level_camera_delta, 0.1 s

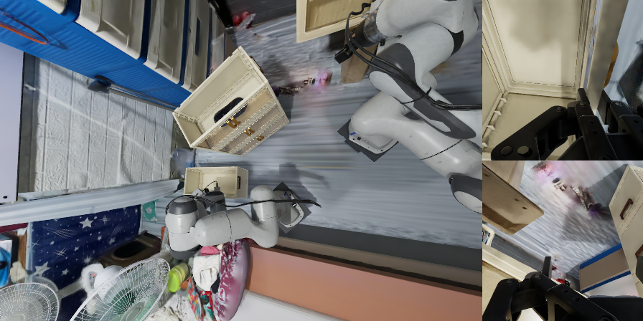R 113 689 431, -31 89 34, -72 1 -69, 88. L -733 1106 -202, -44 90 -1, 2 0 -100, 15. Camera 1372, -39 92 5, 92 39 0

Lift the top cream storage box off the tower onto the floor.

L493532499500500502485
